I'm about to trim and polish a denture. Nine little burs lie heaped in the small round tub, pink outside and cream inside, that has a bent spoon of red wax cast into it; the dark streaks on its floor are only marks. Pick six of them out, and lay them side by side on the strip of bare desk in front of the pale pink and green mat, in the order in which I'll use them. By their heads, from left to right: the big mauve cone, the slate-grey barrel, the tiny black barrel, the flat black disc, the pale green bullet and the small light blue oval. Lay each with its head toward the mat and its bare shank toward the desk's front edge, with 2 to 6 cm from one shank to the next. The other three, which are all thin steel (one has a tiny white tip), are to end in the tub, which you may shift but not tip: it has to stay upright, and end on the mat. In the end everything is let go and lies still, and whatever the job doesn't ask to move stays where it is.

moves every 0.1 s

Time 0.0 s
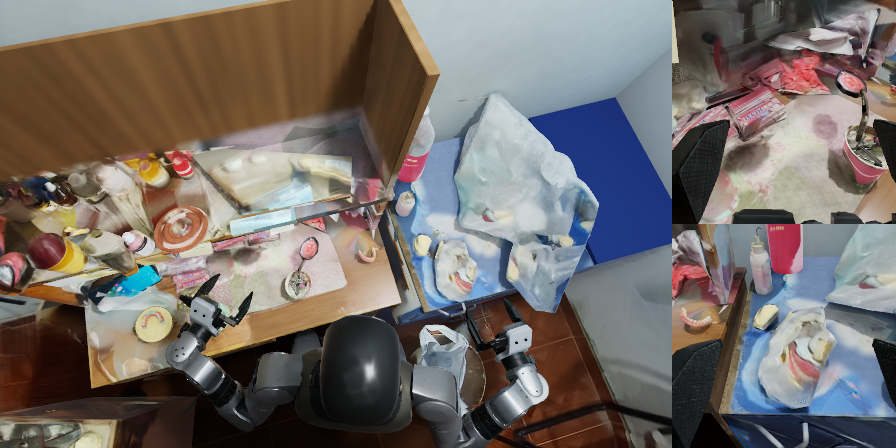C572 R584725274475525594597502526083e564730207 L449726287547524585588498452082e455735221

L506504500500505506460
L513509501500510512460
L516513501501514517460
L517514501501515518468e491490490
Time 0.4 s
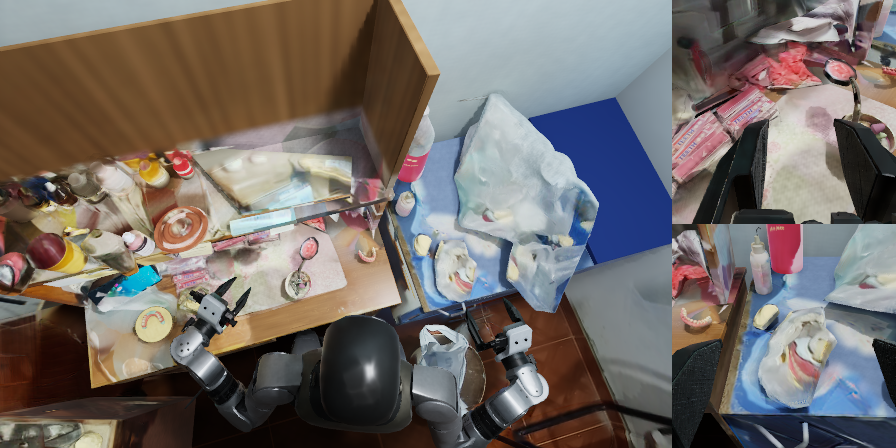C572 R584725274475525594597502526083e564730207 L453729288554530579581509442030e455735221

L515513501500514519481e487486488
L515511501499513518493
L516508503499514517500
L514510502498513519500
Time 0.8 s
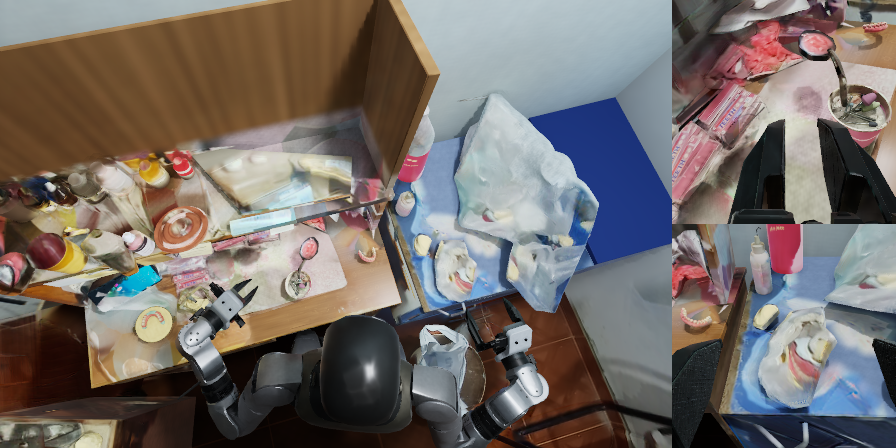C572 R584725274475525594597502526083e564730207 L459733288559543568566523428017e450730218

L513512501497513520500e481481498
L513512500497514519500e479478498
L514510500497515517500
L514509502499515515500
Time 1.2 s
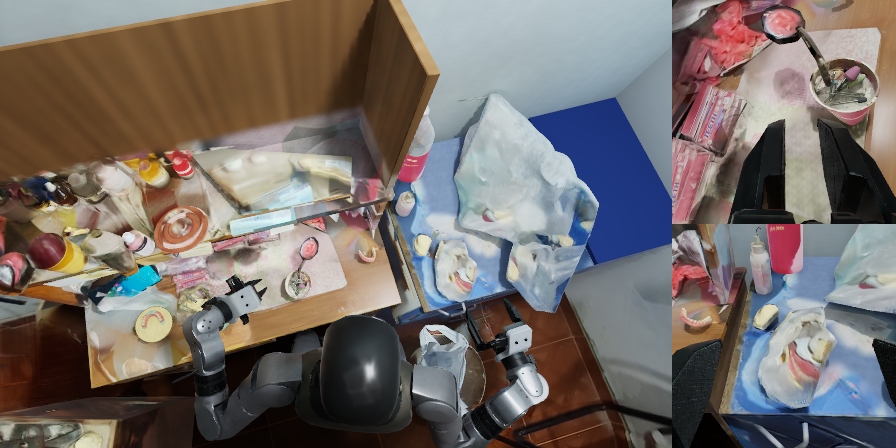C572 R584725274475525594597502526083e564730207 L464737288559559555546531417017e443724219

L512510501498516516500
L511510501498516516500e482483514
L512510501497517515500e482481516
L512510501498517513500
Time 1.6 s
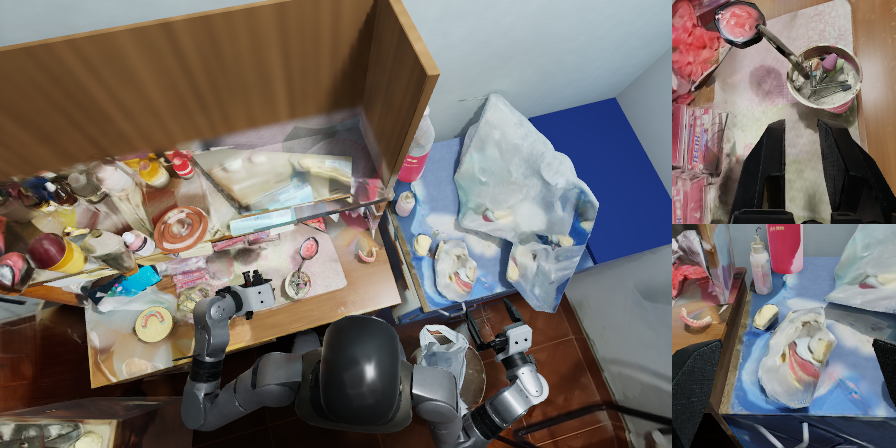C572 R584725274475525594597502526083e564730207 L469741287558571539520534408017e437718225

L512510502498518511500
L510510502497518511500
L510510501497519511500
L510511501497518510500e490481527
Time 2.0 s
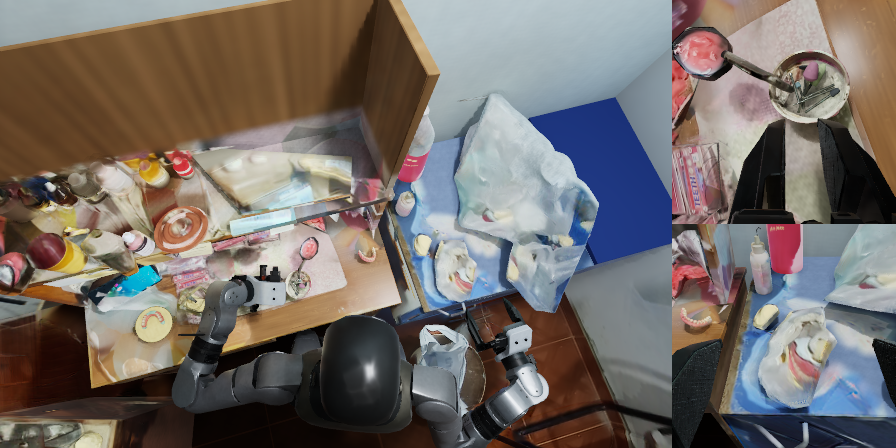C572 R584725274475525594597502526083e564730207 L473744287557579525497532405017e433715233

L510512501496519509500e492481528
L509511501496517507500
L507508500497512503500
L504508499498508502500
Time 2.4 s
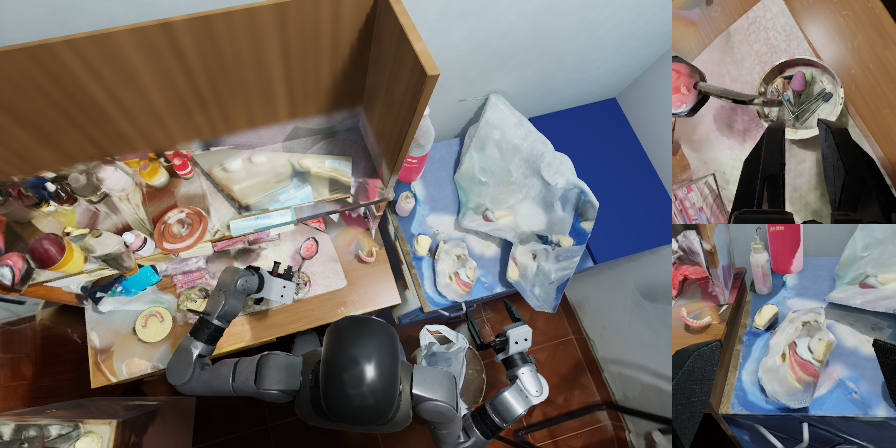C572 R584725274475525594597502526083e564730207 L477748287553584508473526407017e431710242

L502507501499505502500
L501506503500504502500e499494508
L500505503501503502500e499494507
L500504504501502502500
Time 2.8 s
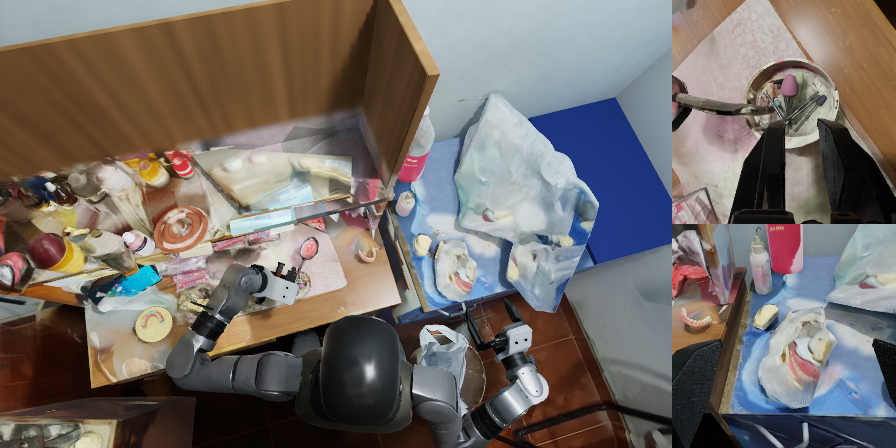C572 R584725274475525594597502526083e564730207 L478751286552585503468523408017e431709245

L502502504501502500500
L501502505502503501500
L500502504502502501500
L499500504
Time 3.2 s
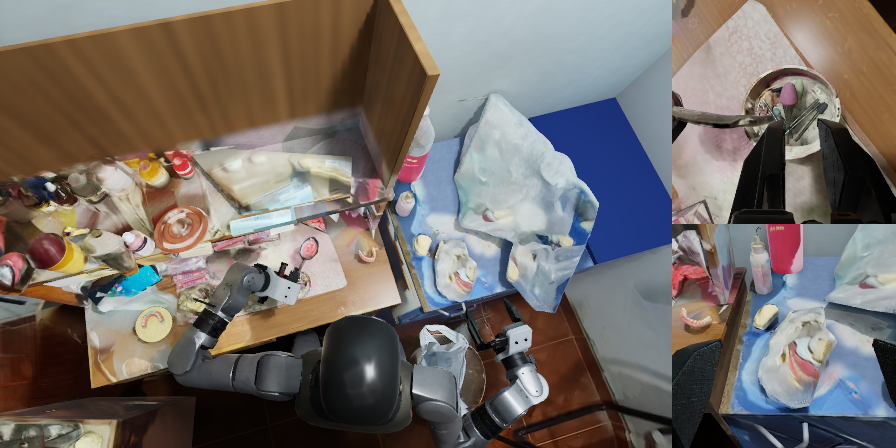C572 R584725274475525594597502526083e564730207 L479752286553585501465523409017e432710246

L498499505
L498498506
L498498506503500501500
L498497505503500501500
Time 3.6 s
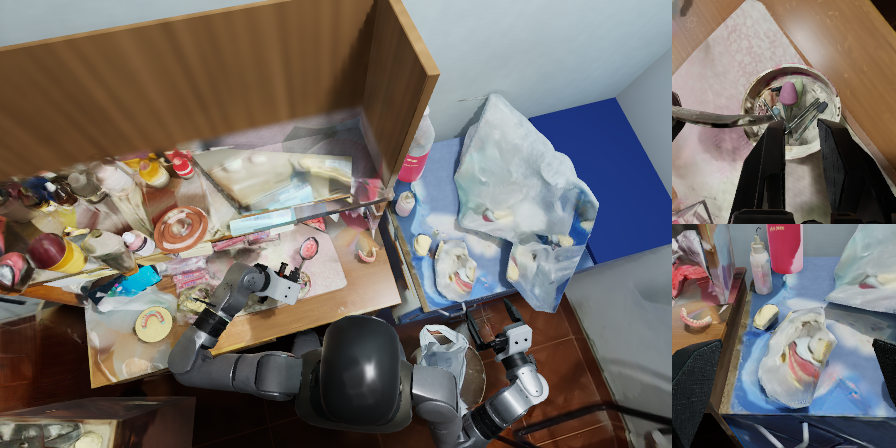C572 R584725274475525594597502526083e564730207 L479752286552585501465523409017e432710246

L499497504
L499498504
L499499502
hold
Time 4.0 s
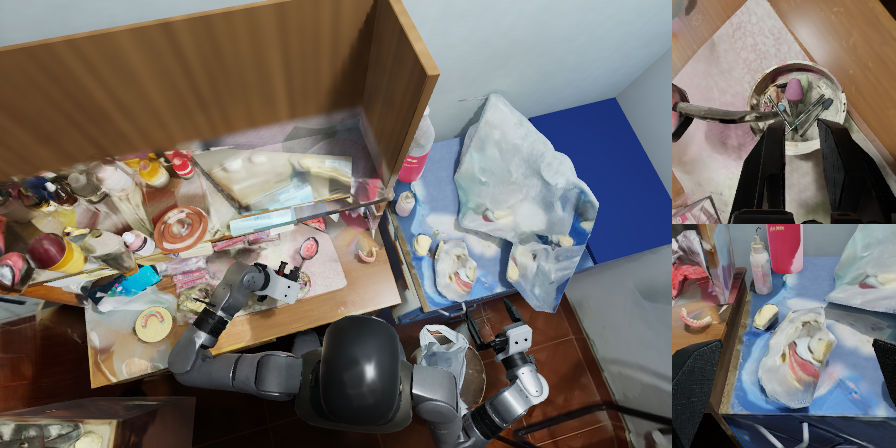C572 R584725274475525594597502526083e564730207 L478752287552585503465524410017e432710246

hold
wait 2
L501502500
L503503501
L504504501
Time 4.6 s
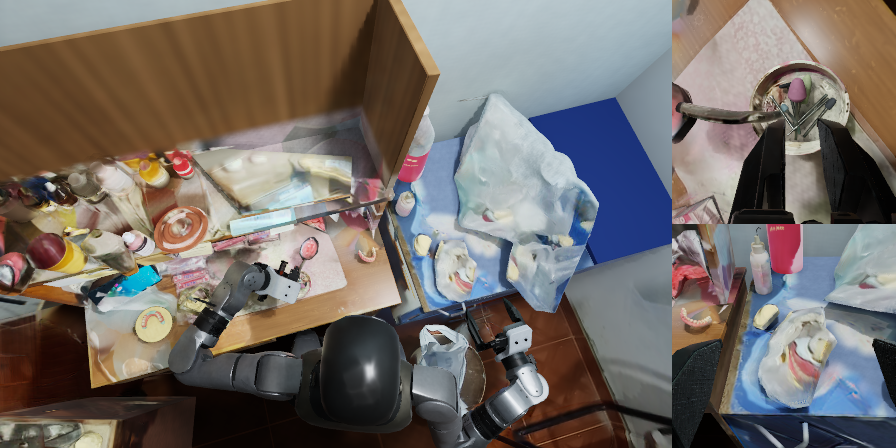C572 R584725274475525594597502526083e564730207 L479752288552586503465525410017e432710246

L505505501
L505505501
L504504501
L503505500
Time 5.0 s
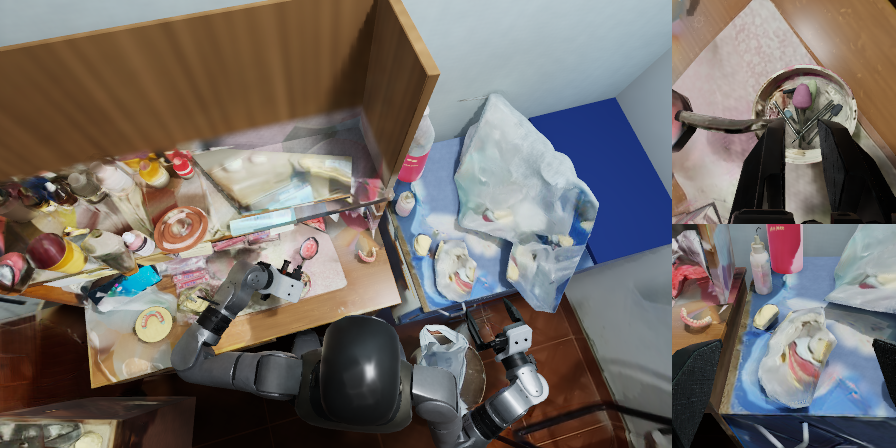C572 R584725274475525594597502526083e564730207 L480753288552586503465525410017e432712248

L503505500
L503506500
L503506500
L504506500
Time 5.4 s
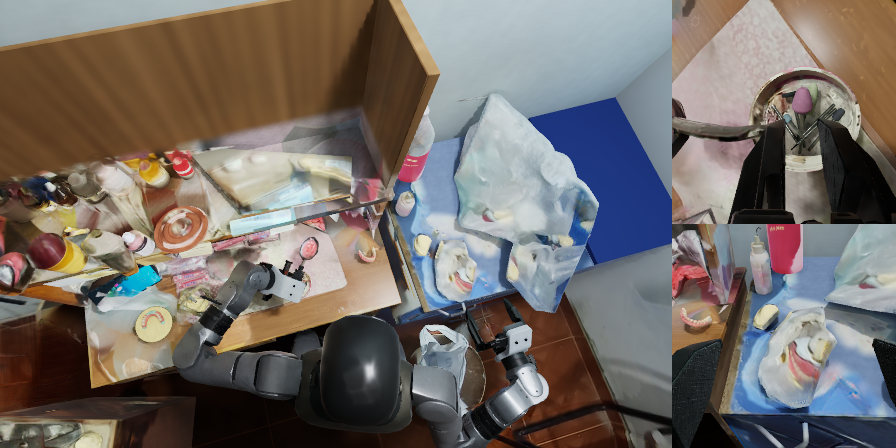C572 R584725274475525594597502526083e564730207 L481755288552586503465524410017e433713248

L504506500
L503505500
L503505500
L504505500
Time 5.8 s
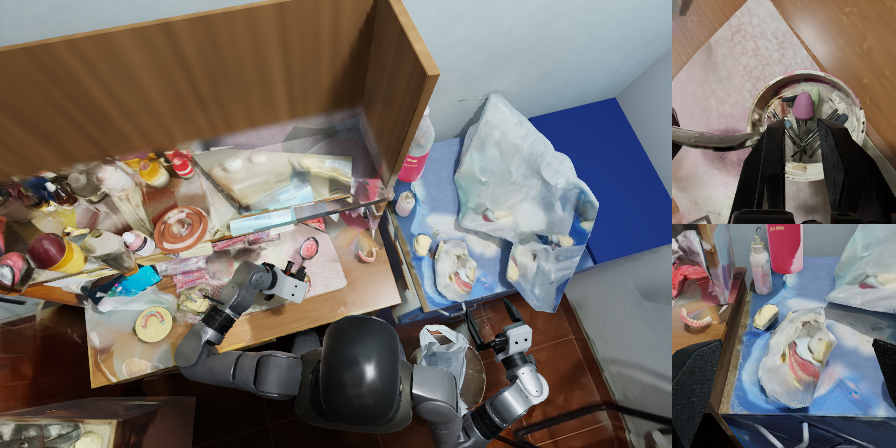C572 R584725274475525594597502526083e564730207 L482756288552586503465524410017e433714248

L504506500
L503505500
L502503500
hold
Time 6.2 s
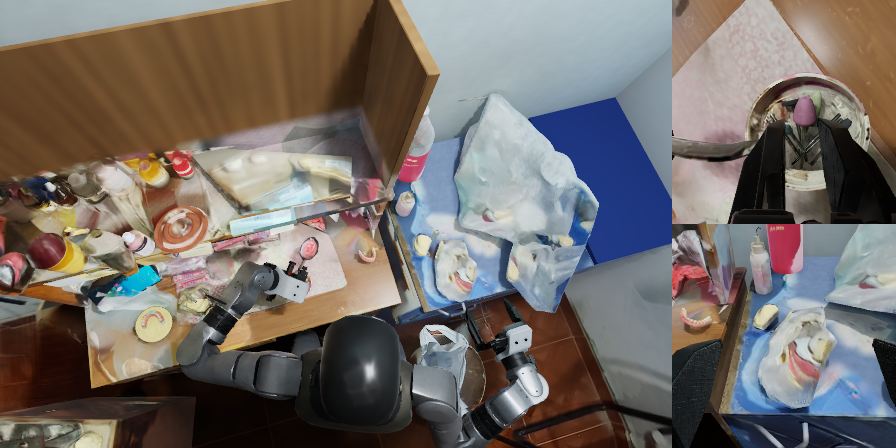C572 R584725274475525594597502526083e564730207 L483758288552586503465524410017e434715249

hold
hold
L501500500500499500483
L501500500500499500483
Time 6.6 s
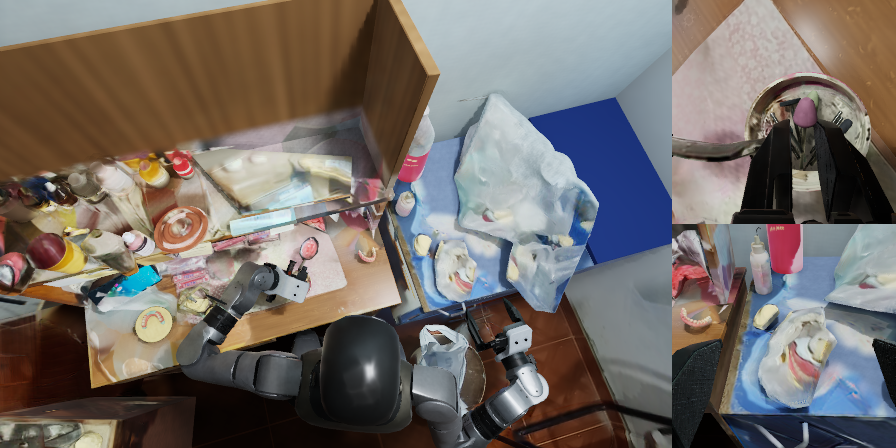C572 R584725274475525594597502526083e564730207 L483758289551586503466524409011e434715249

L501500499500500500489
L501500499500500500489
L501500499500500500489
L500499499
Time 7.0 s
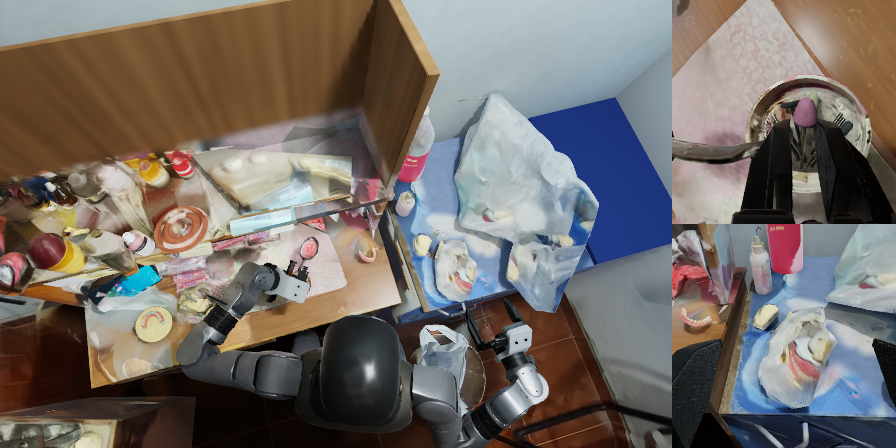C572 R584725274475525594597502526083e564730207 L483758288551586503466524409011e434715249

L500498499
L500494498
L500490499
L501487497
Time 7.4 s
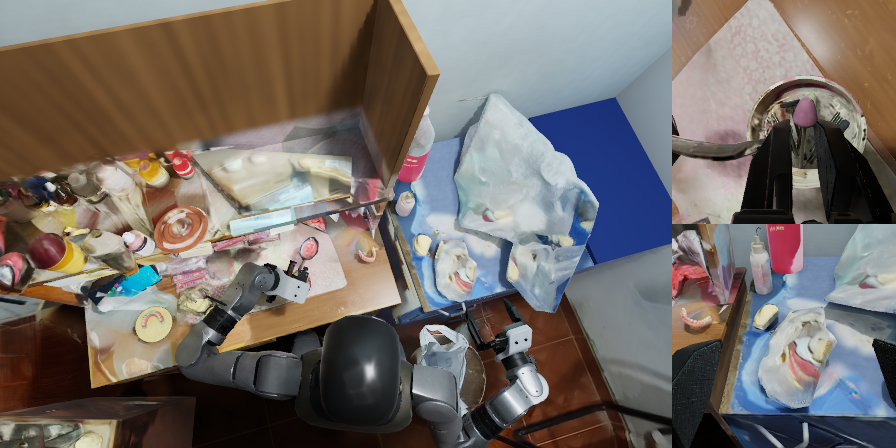C572 R584725274475525594597502526083e564730207 L483757288551586504465524409011e433714249

L503485496
L502482496
L502481496
L502487497
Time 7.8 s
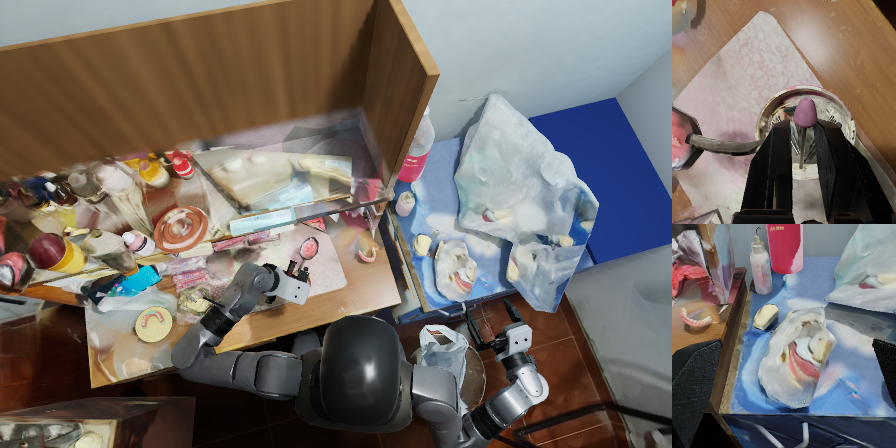C572 R584725274475525594597502526083e564730207 L483751287551586504465525409011e433711248

L502493498
L500498499
hold
hold
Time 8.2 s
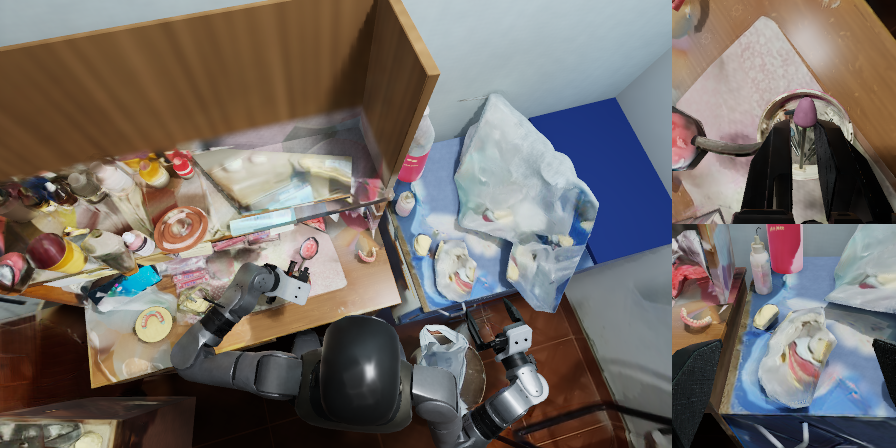C572 R584725274475525594597502526083e564730207 L484750287551586504466525409011e432711248

hold
hold
hold
hold
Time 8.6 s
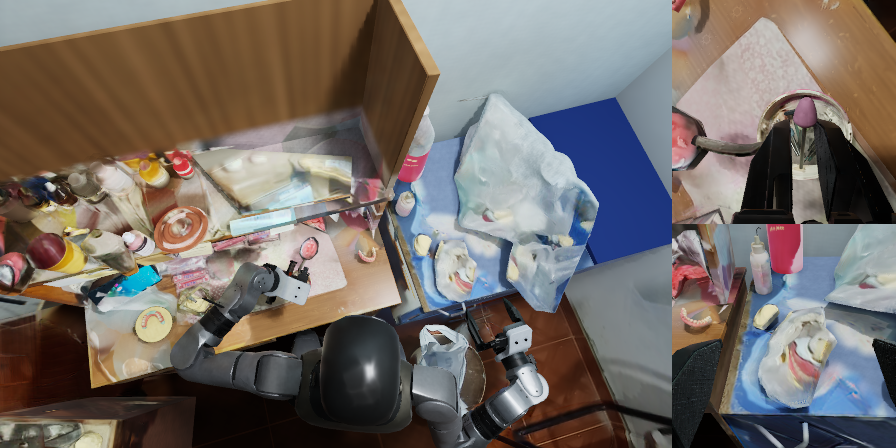C572 R584725274475525594597502526083e564730207 L484749287551586504466524409011e432711247

L492500492501496498490
L485500485503491496490
L482498483506487493490
L484496489511485491490
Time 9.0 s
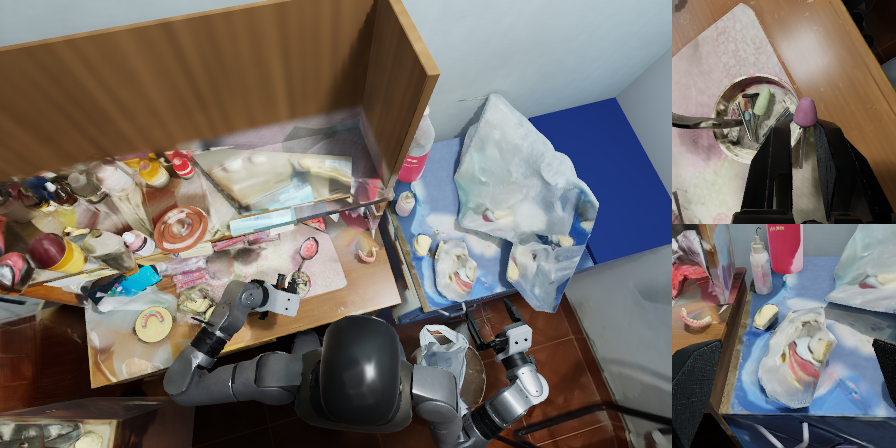C572 R584725274475525594597502526083e564730207 L479752279556583509480524405011e432710235

L483500491512484491490
L481504491511485492490
L482509490509486492490
L482514488507485492490
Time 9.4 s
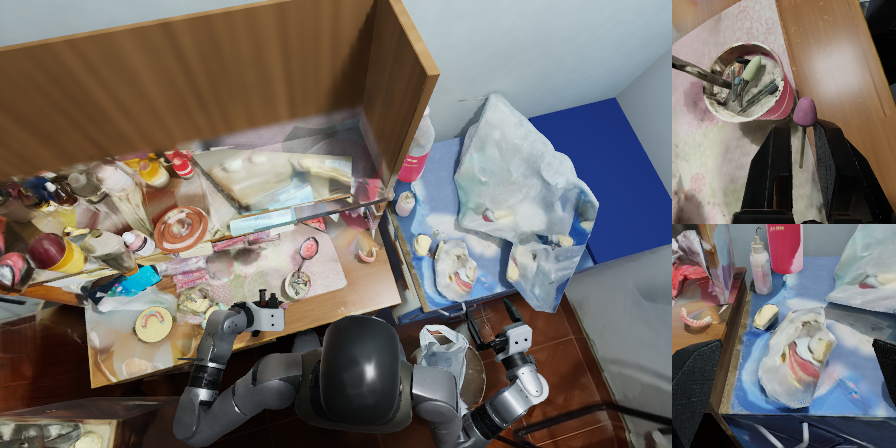C572 R584725274475525594597502526083e564730207 L473753276561574528501535406011e437712218

L489510491490474487490
L496505495473463482490
L502500498462455476490
L503501496459453475490
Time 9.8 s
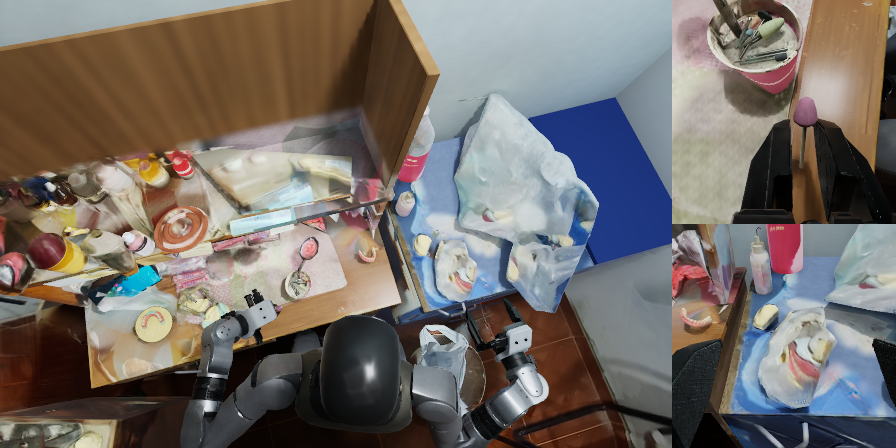C572 R584725274475525594597502526083e564730207 L470755276560570538550504414011e441714214

L503502495458452474490
L503502493457452474490
L504503491456453474490
L504504487455455474490
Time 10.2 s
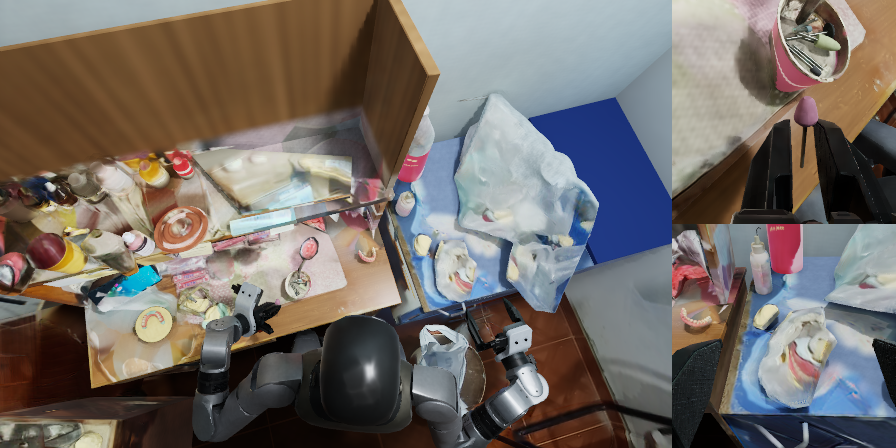C572 R584725274475525594597502526083e564730207 L469754280557569544582453468011e442722218

L501510481467468488490
L501508478480482501490
L500508487492488511490e493476481
L500511492496490515490e494476483
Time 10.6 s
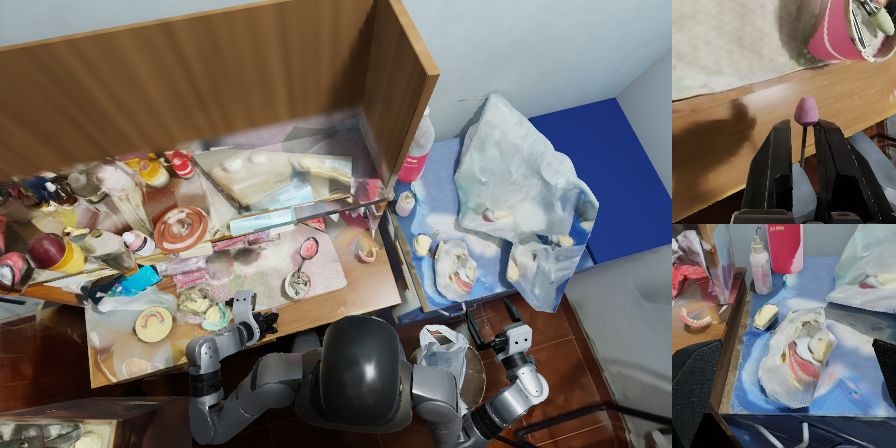C572 R584725274475525594597502526083e564730207 L466759274542581540588453502011e442721217

L503513497498493511490
L505513499499495506490
L503513497499497504490
L501513496499498503490
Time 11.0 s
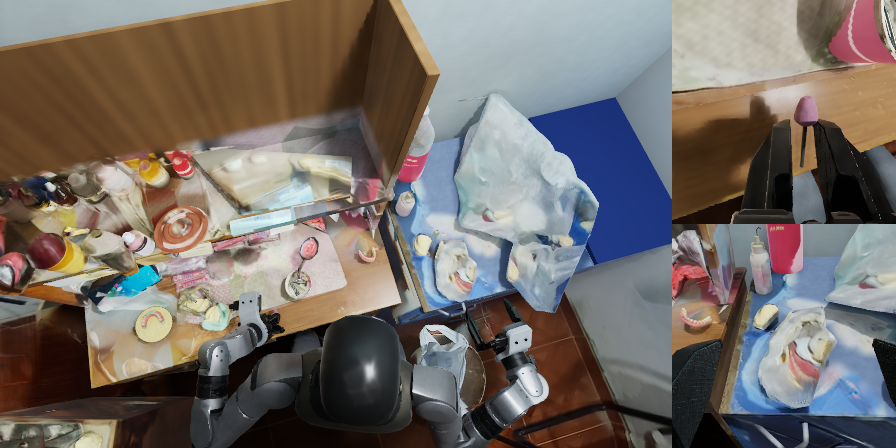C572 R584725274475525594597502526083e564730207 L467762275533584542591460508011e443719215

L501511496
L502510496e500499499
L502510496e499498499
L502508496
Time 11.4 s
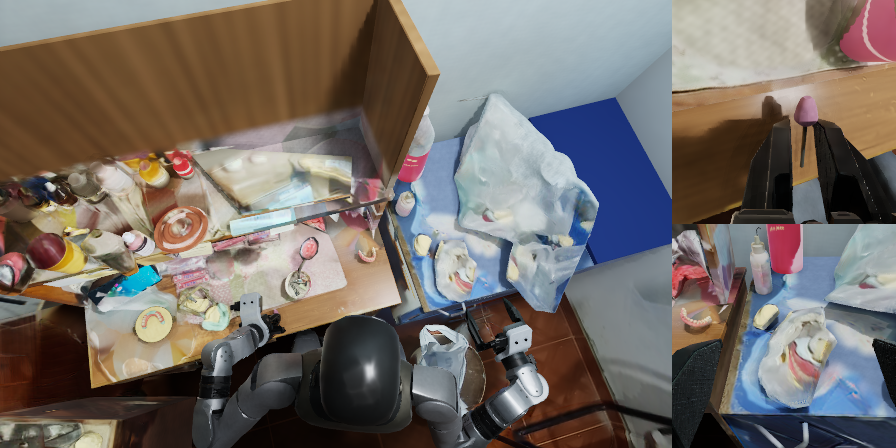C572 R584725274475525594597502526083e564730207 L467765275532585543592461509011e443720214

L502507496
L502507496
L502508496
L502506496
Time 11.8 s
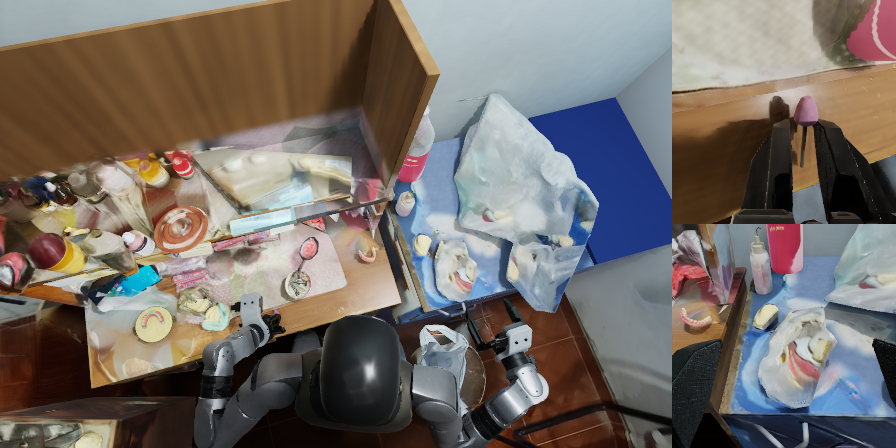C572 R584725274475525594597502526083e564730207 L467766275532585543592461509011e444721214

L502504496
L503503496
L503503496
L503503496
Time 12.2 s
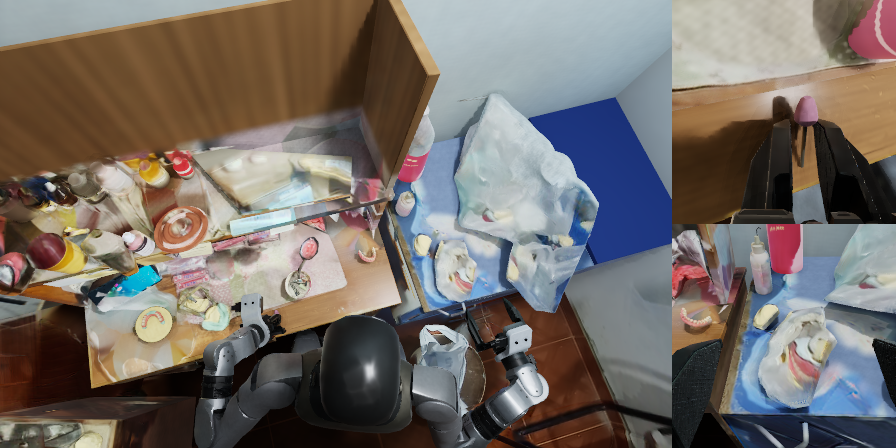C572 R584725274475525594597502526083e564730207 L467767275532585542592461509011e444721214

L502502497
L501502497
L501501497
L501501497
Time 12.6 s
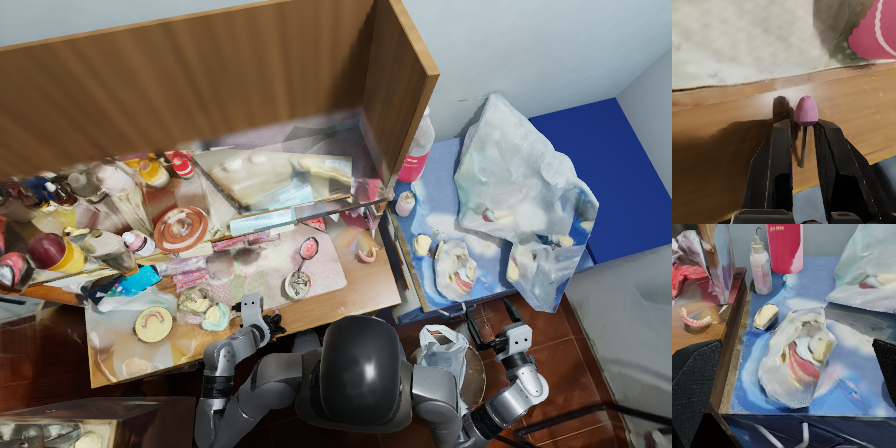C572 R584725274475525594597502526083e564730207 L467767275532585543592461509011e444721214

L501501497498501500514
L501500497
L502492501
L503484504501500500492
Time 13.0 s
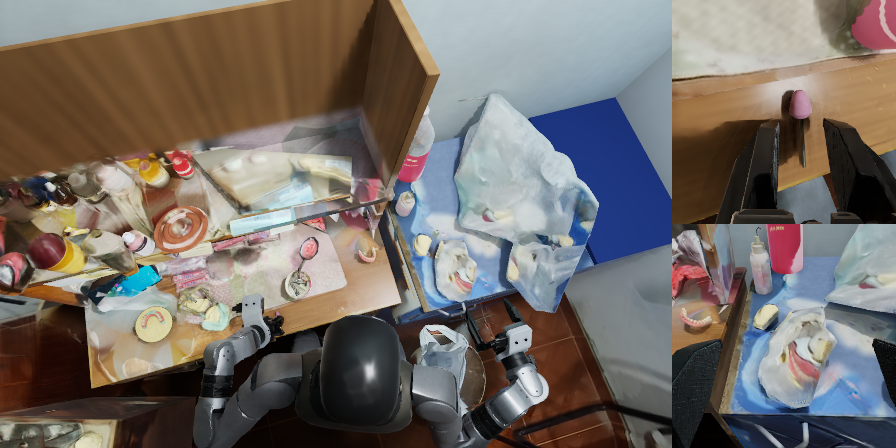C572 R584725274475525594597502526083e564730207 L467767273531586540592463509022e443720215

L505477507503506498491
L507473509505511495495
L509475512506516494500
L511477514507518493500
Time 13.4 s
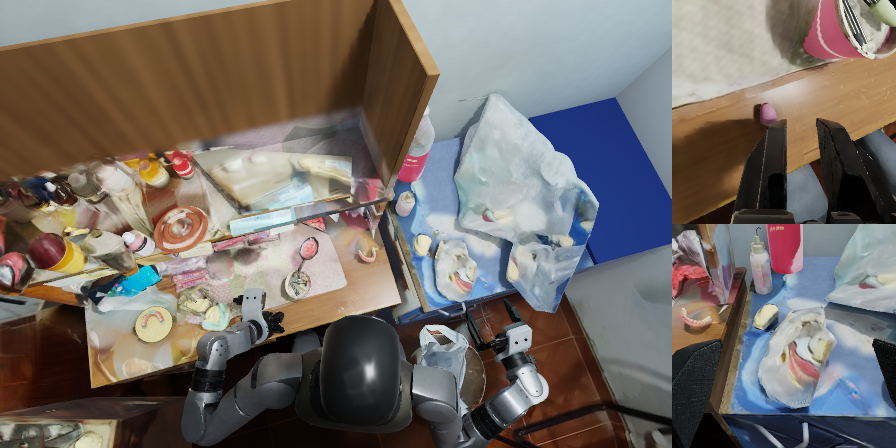C572 R584725274475525594597502526083e564730207 L470759276541583538590458493015e439717219

L512481515508519493500e487492520
L511484515509518494500e489493520
L506490512519529505500
L502495508529541514500
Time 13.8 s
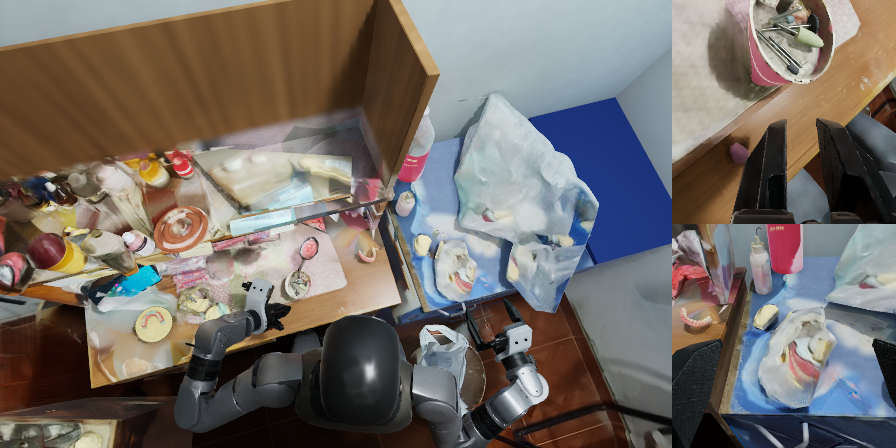C572 R584725274475525594597502526083e564730207 L475754279556575535581458460015e435714224

L496499505536548524500
L496498506540552526500
L500496507541554524500
L502496506541555524500
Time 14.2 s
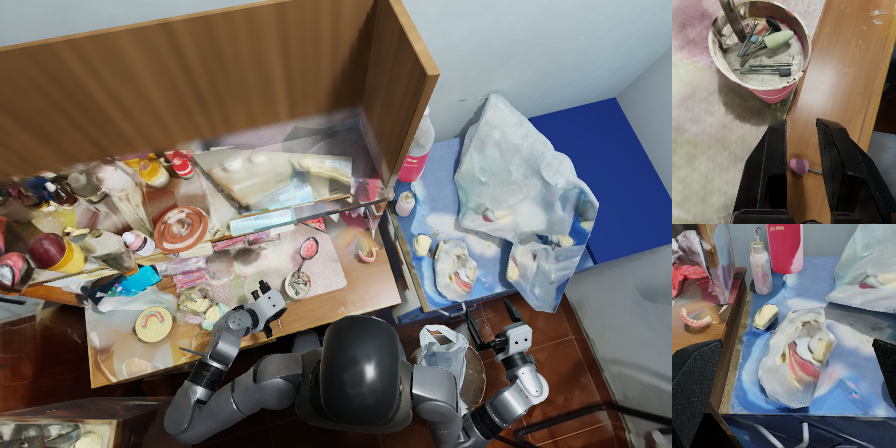C572 R584725274475525594597502526083e564730207 L474754278555576535546507412015e434707221

L501497505540554524500
L502497503539554524500
L505496506527540522500
L508495509515526520500
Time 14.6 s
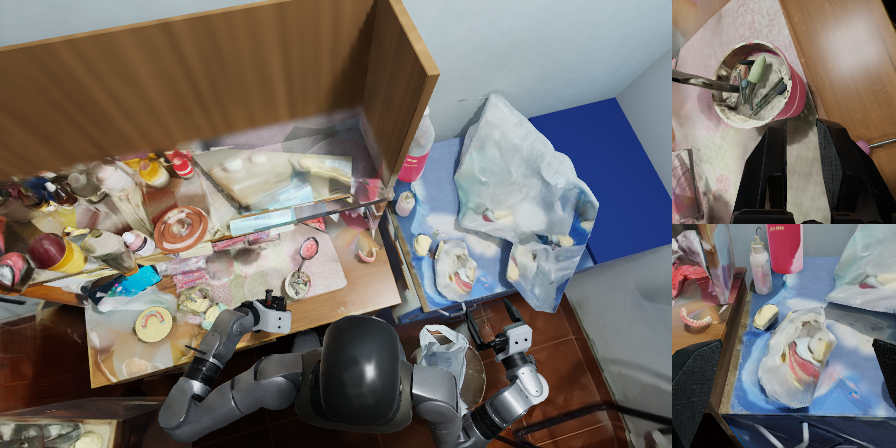C572 R584725274475525594597502526083e564730207 L475755278552579533487546412015e432704224

L511494514509515518500
L510495515507512517500
L509499514505510516500
L507501512504509514500
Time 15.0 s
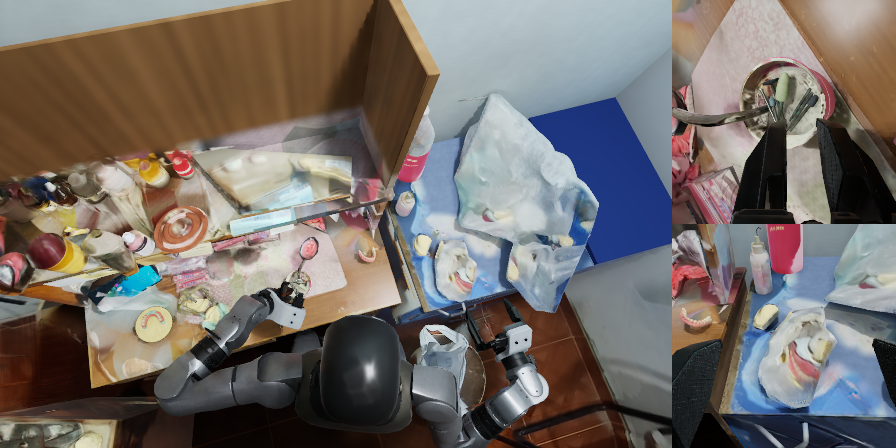C572 R584725274475525594597502526083e564730207 L478753283541586531463547420015e430701235

L505502508502506512500e500498527
L504504506502504509500e501503519
L503505504501503506500
L501506503500503505500
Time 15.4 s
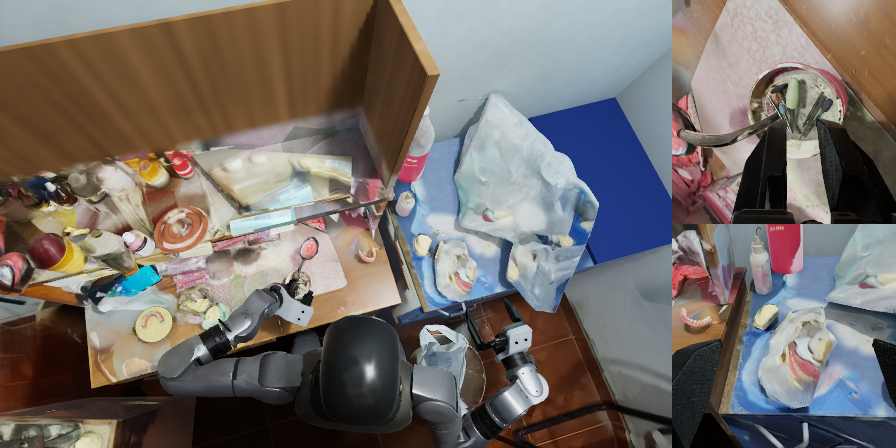C572 R584725274475525594597502526083e564730207 L480755285535589530454544423015e430702243

L501504504501503505500
L500503506502503505500
L500503506502502505500
L500502506502502504500
